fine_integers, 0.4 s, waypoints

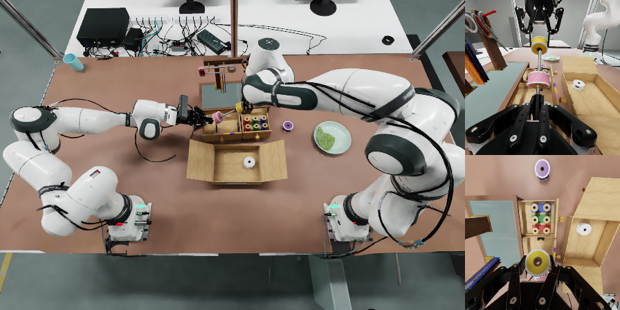R 448 -34 220, 0 18 -98, -100 -8 -1, 57. L 432 134 128, 7 -90 -43, -100 -7 0, 17. Camera -110 8 1027, 37 1 -93, 0 -100 -1
44767,-3412,21955,-22061,20355,1909,5731,43194,13397,12769,15891,-14809,10100,1746

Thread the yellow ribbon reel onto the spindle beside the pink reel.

44409,-2522,22759,-21902,20319,2417,1722,43121,13346,12858,15893,-14779,10160,20
